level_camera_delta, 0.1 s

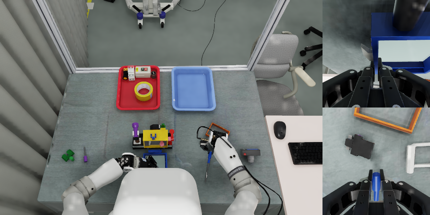R 261 1246 442, 1 100 4, 97 1 -25, 16. L -5 1260 344, 71 71 -1, -1 3 100, 7. Camera 1292, 0 87 49, 100 0 0

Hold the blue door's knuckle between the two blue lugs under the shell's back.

R500500500500500500484 L505502501500500500493
